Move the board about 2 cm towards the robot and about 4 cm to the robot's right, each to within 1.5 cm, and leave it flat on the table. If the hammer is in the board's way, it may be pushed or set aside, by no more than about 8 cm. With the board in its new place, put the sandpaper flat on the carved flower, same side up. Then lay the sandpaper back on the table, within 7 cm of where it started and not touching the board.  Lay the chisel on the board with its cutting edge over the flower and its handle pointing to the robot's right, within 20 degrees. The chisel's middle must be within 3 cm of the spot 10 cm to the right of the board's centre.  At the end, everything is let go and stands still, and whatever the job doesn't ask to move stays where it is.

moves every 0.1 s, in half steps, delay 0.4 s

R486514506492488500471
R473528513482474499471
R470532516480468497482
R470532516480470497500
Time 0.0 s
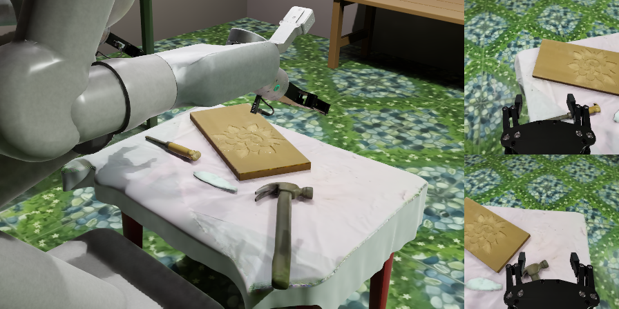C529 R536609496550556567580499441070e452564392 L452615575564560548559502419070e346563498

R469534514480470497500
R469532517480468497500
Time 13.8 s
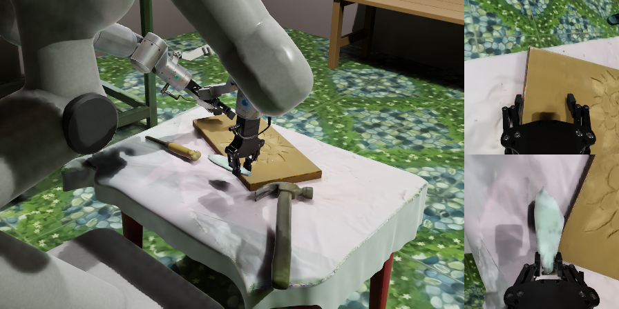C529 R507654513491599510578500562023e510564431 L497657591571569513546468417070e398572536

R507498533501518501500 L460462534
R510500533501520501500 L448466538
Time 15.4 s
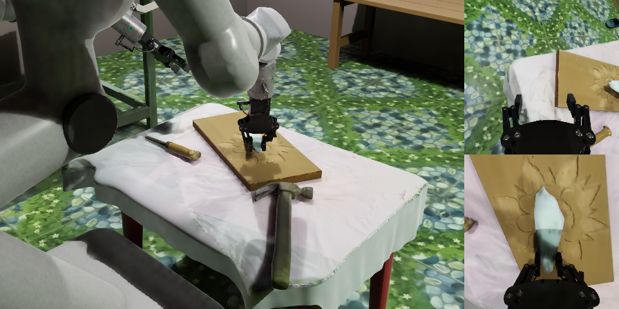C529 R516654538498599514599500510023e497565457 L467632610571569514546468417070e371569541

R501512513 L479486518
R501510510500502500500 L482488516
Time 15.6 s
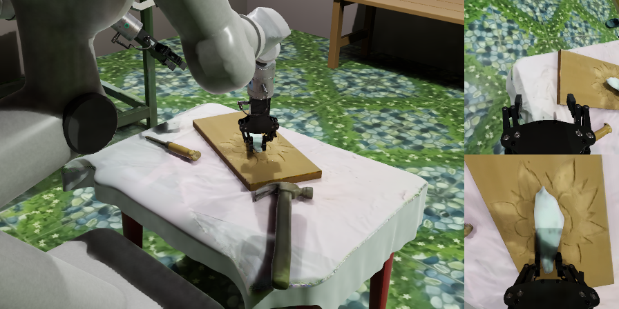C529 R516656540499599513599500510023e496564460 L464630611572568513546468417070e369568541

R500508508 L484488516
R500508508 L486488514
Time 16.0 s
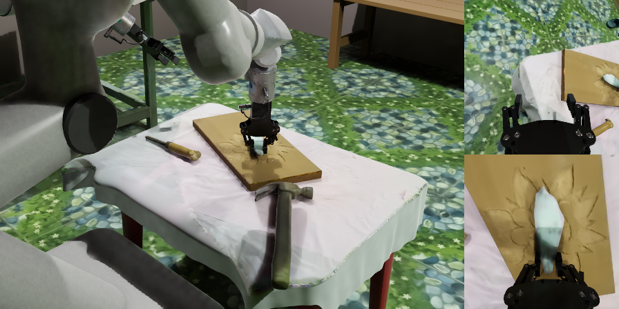C529 R517659542499599513600500509023e495562464 L460629613572569514546468417070e367567542

R500506506 L489492514
R499502504 L493494510
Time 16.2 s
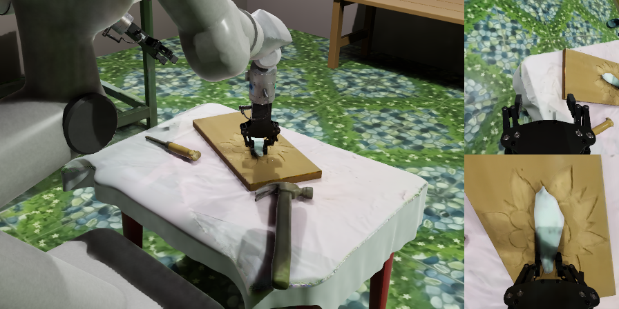C529 R517659542499599513600500509023e495561466 L459628614572569514546468417070e366567543

L497494508
L497494508
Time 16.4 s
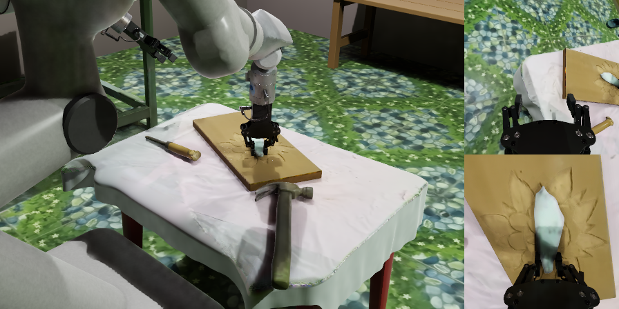C529 R517660543499599513600500509023e495561467 L458627615572569514546468417070e366566543

L497494508
L497494508
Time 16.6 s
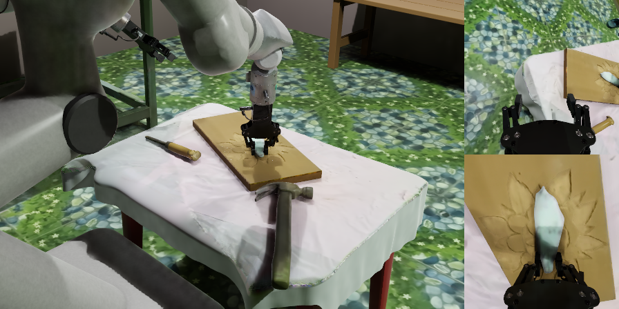C529 R517660543499599513600500509023e495560468 L457627615571569514546468417070e365566543

L499494507
L499496504
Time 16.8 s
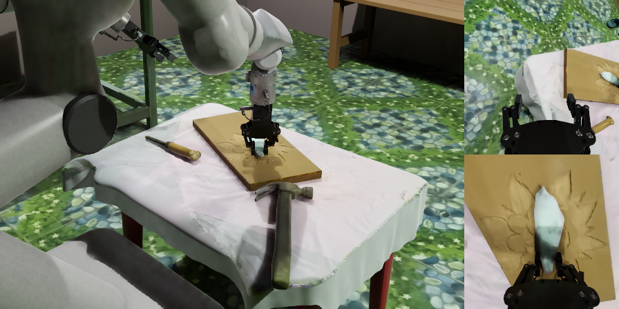C529 R517660543499599513600500509023e495560468 L457627615571569514546468417070e365566543

hold
hold
hold
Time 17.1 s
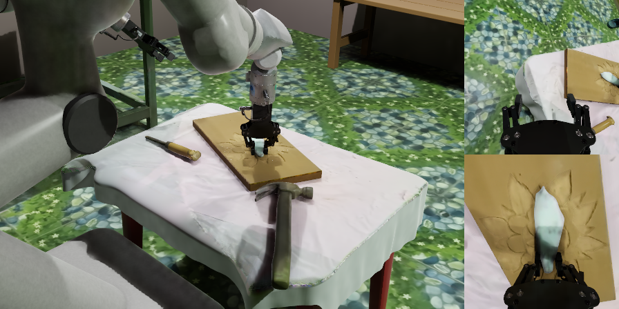C529 R517660543499599513600500509023e495560468 L457627615571569514547469417070e365566543

hold
R499500499500502500522
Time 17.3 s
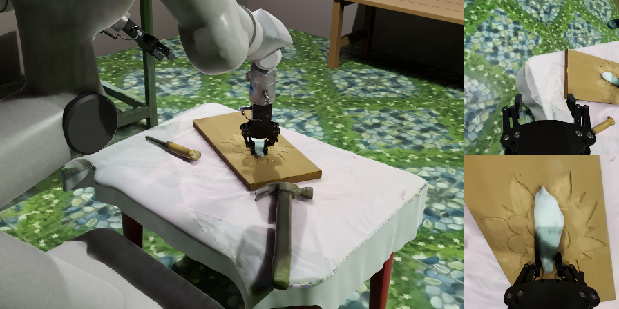C529 R517660543499599513600500509023e495560468 L457627616571569514547469417070e365566543

R499500499500502500522
R499500499500500500515
hold
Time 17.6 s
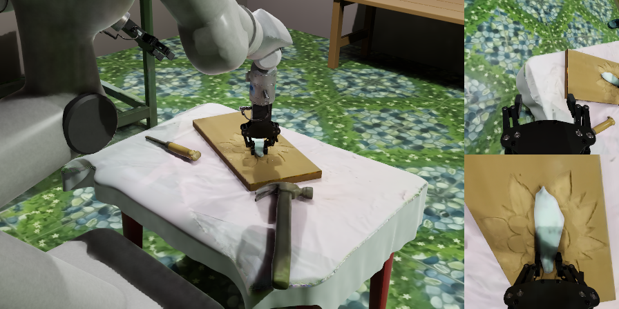C529 R517660543499599513600500509023e495560468 L457626616571569514547469417070e365566543

hold
hold
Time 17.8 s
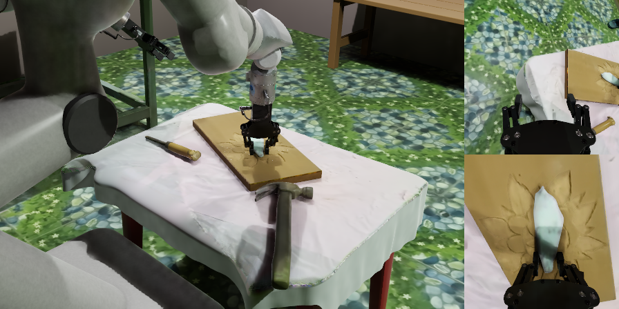C529 R517660544499599514600500509041e494560468 L457626616571569514547469417070e365566543

hold
hold
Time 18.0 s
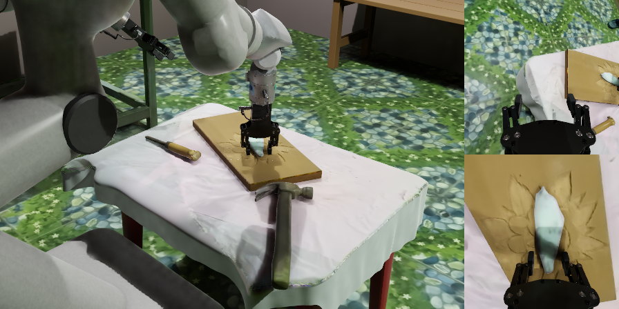C529 R517660544499599514600500509043e494560468 L457626616571569514547469417070e365566543

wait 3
R500500500500500500494
R500502500500500500494
R500502500500500500488
R500500500500500500488
R503500500500500500488
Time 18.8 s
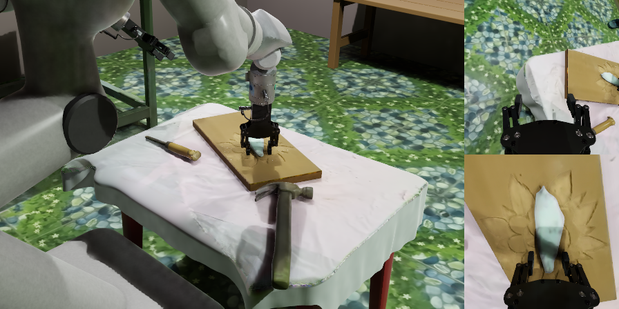C529 R517660543499599514600500509042e494560468 L457626616571569514547469417070e365566543

R503500500500500500488
R501500501500500500488
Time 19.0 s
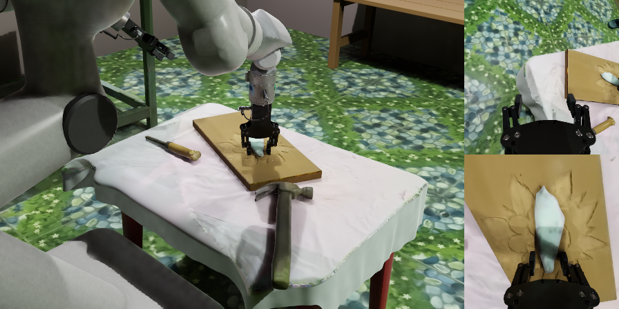C529 R517660543499599514600500509036e494560468 L457626616571569514547469417070e365566543

R501498501500500500488
R501498501500500500494
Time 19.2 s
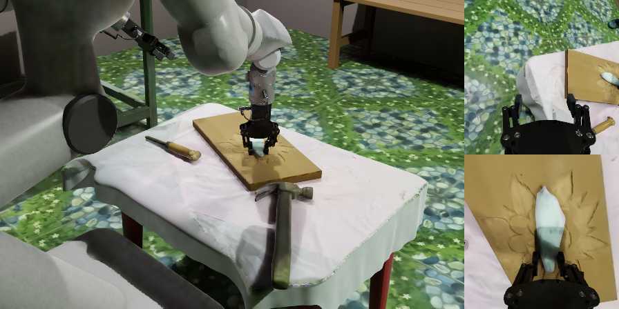C529 R517660543499599514600500509027e494560468 L457626616571569514547469417070e365566543

R500498503500500500494
R497476497500496500494
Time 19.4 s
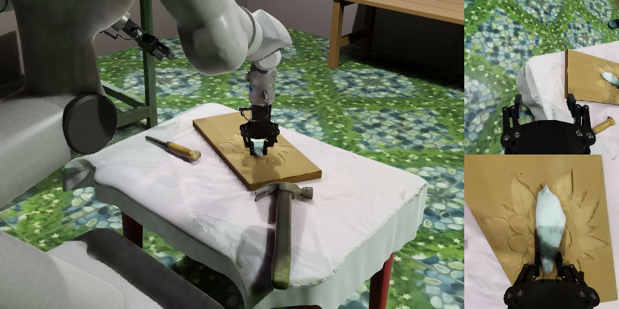C529 R517661543499599513600500509024e494560468 L457626616571569514547469417070e365566543

R493456493500494500504
R480468466501482499500
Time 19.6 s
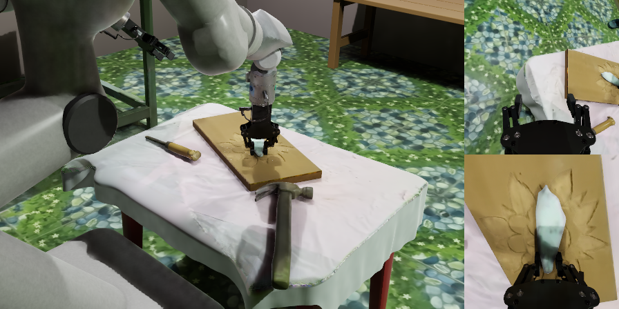C529 R517661543499599513600500509024e494560468 L457626616571569514547469417070e365566543

R466486443500470500500
R473502448499478501500
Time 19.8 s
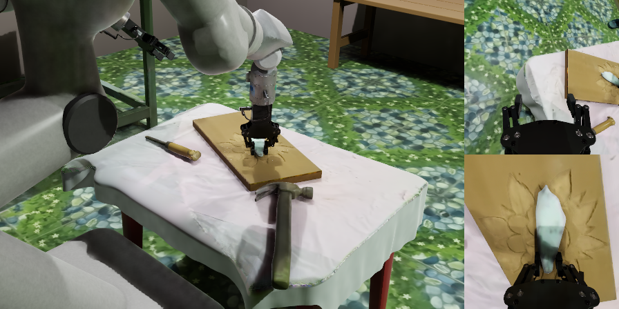C529 R517658543498599513600500509024e495561466 L457626616571569514547469417070e365566543

R476504451500478500500
R466504443500470500500
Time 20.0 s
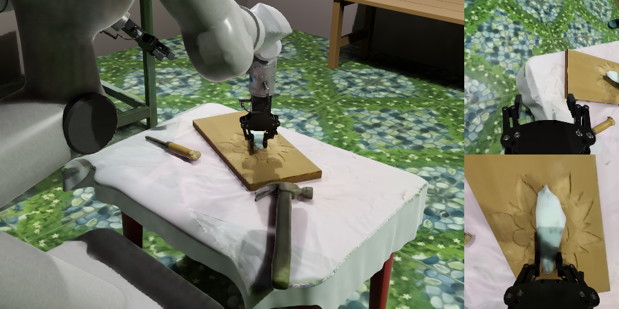C529 R515653542498599514599500515024e498563460 L457626616571569514547469417070e365566543

R470508448499478499500
R472506449499478499500
